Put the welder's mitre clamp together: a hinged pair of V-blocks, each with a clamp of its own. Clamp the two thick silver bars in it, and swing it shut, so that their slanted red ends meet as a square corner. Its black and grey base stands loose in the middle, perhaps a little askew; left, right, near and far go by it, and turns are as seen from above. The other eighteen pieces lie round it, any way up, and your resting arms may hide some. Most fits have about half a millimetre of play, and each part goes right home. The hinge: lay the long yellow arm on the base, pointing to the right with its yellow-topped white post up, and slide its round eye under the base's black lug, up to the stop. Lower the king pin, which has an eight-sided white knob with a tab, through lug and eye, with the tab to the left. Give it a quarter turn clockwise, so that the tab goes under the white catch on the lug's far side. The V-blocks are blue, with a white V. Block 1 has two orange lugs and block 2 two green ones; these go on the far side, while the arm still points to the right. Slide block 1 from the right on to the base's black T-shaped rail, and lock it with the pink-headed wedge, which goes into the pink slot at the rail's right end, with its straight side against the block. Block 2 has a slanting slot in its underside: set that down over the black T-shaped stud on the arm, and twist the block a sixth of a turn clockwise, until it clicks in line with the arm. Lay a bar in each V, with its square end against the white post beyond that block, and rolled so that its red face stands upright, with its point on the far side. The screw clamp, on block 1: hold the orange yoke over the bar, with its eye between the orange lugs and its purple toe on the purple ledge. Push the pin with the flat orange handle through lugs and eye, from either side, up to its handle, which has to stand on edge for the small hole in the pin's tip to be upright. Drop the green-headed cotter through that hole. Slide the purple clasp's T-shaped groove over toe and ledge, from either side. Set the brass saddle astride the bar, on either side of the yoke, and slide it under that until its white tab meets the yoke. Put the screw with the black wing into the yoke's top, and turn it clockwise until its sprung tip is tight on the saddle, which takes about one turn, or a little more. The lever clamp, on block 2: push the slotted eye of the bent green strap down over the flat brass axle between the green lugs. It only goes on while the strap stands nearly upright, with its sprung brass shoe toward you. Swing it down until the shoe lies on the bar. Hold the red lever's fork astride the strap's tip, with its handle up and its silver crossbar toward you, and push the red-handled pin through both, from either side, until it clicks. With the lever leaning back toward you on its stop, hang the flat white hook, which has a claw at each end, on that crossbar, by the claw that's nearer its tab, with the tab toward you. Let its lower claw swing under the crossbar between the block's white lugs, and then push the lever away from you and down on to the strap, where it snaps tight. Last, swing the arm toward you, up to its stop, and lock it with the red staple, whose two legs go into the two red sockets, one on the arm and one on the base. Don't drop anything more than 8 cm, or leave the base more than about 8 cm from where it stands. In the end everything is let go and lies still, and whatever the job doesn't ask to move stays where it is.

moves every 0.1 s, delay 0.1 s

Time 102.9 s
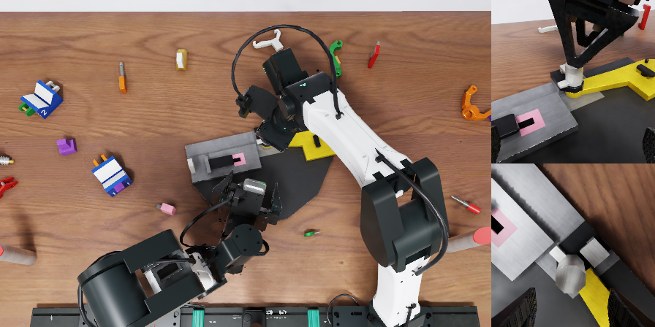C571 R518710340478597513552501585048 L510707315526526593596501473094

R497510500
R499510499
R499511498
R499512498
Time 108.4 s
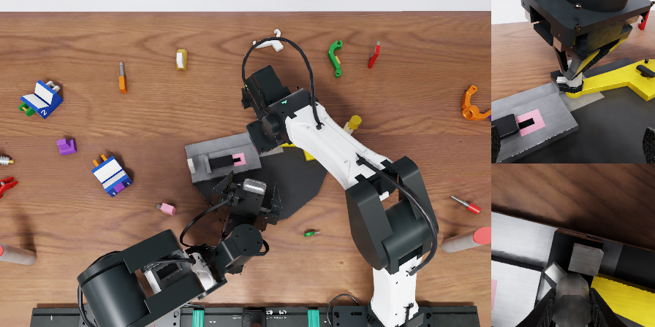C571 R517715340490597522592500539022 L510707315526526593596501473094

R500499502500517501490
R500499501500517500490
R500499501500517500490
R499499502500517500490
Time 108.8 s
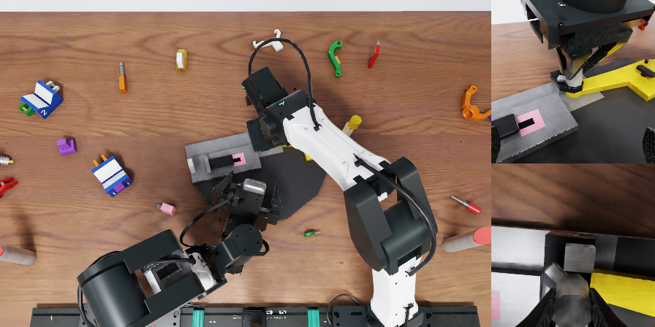C571 R517715340493597524597501524022 L510707315526526593596501473094

R499499502500517500490
R499499502500517499490
R499498503500517499490
R499498503500517500490
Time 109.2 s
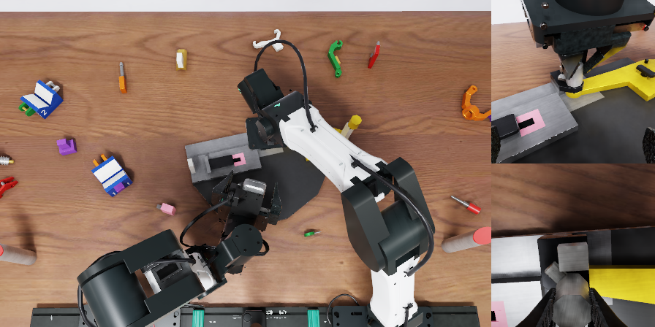C571 R517715340497597525600501509022 L510707315526526593596501473094

R499498503500517500490
R499498503500517500490
R499499503500517500490
R499498503501516500490
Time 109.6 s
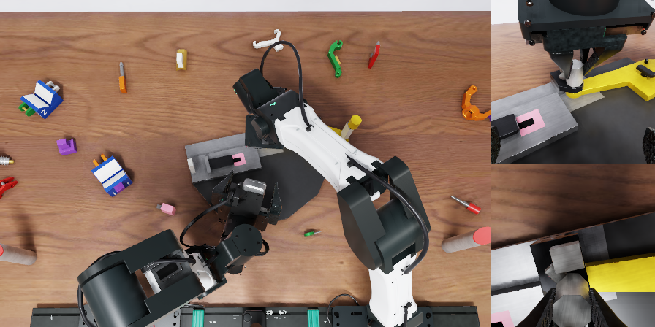C571 R517715340500597525600502493022 L510707315526526593596501473094

R499499503500516499490
R499499503500517499490
R499499503500517499490
R499498503501517500490
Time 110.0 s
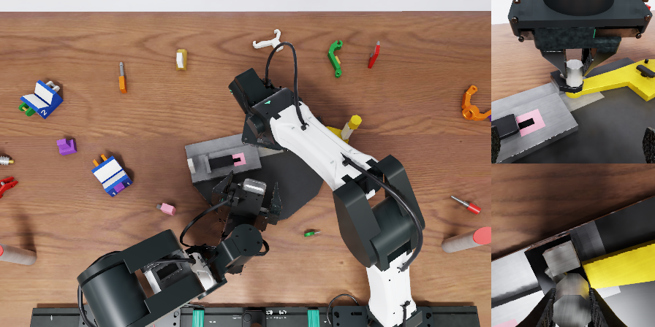C571 R517715340504597524597501478022 L510707315526526593596501473094

R499499503501517500490
R499499503500517499490
R499498503500517499490
R499498503501516499490
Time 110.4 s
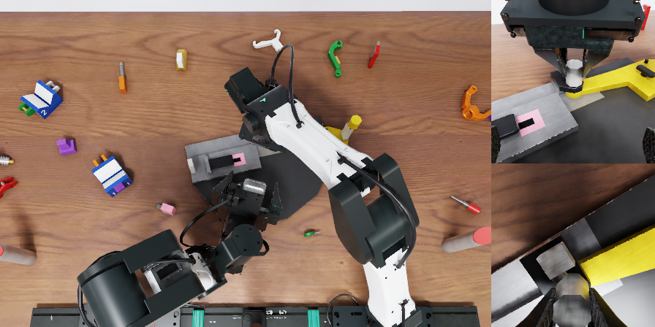C571 R517715340508597522593501463022 L510707315526526593596501473094

R499499503501516500490
R499499503501516499490
R500499503501517499490
R499499503501512499490
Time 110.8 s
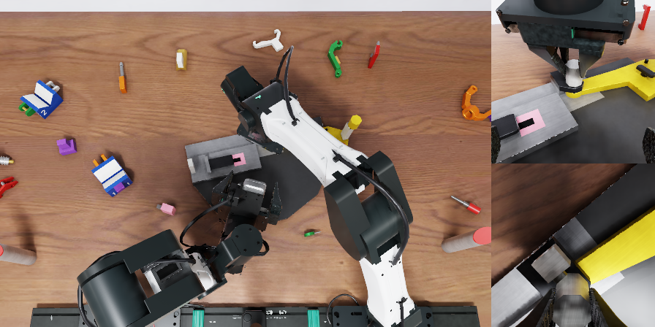C571 R517715340512597521586501449022 L510707315526526593596501473094

R499499503501508499490
R499499503501504499490
R500499503501504500490
R500499503501503500490
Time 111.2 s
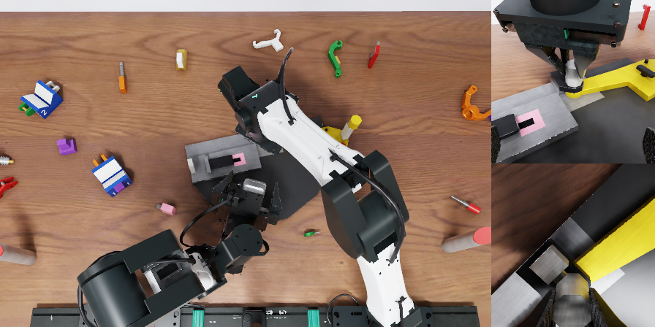C571 R516715340513597521584500446022 L510707315526526593596501473094

R500499502500503500490
R500499502500503499490
R500499502500503500490
R500499503501503500490
R500499503501503500490
R500499502500503500490
R501499501500503499490
R500499502500503500490
R500499503501503500490
R500499503501503500490
R500499502500503500490
R500499501500503499490
R500499502500503500490
R500499503501503500490
R500499503501503500490
R500499502500503500490
R501499501500503499490
R500499502500503500490
R500499503500503500490
R500499503501503500490
R500499503501503500514
R500499502500503500513
R501499501500503499511
R500498503
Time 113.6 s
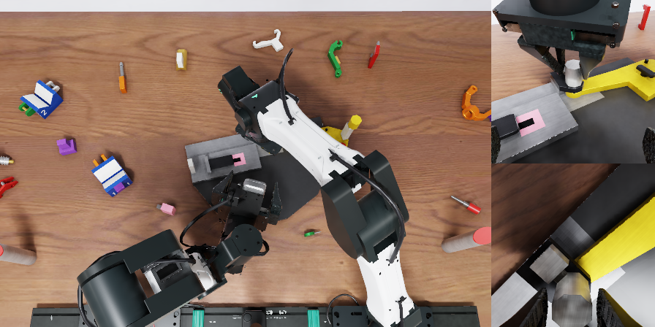C571 R516716340513597520583501444034 L510707315526526593596501473094

R500498504
R500498504
R500497505 L494499496498499501500
R500496505 L489499493496497502500
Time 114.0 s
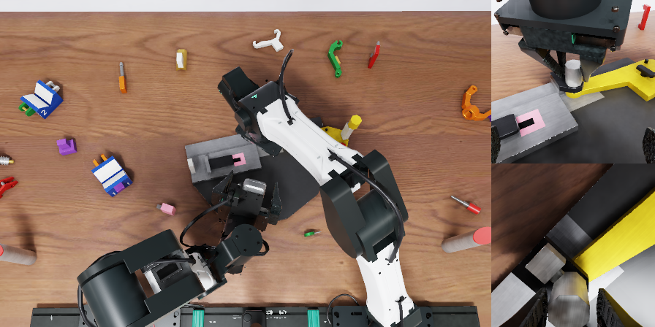C571 R516716340513597519583500444034 L510707315525526593596502473094

R500496504 L481498490494495503500
R500496505 L477497490493492503500
R500496505 L470496494492489503500
R500496505 L466493499491487502500
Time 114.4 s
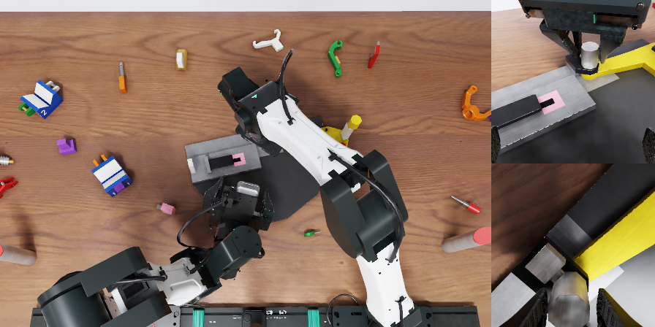C571 R516716340513597519583500444034 L502708310518538591597508478094

R500496505 L463489507489484502500
R500496505 L462483516489481500500
R500496505 L467475524489481496500
R500496505 L470474525489482494500
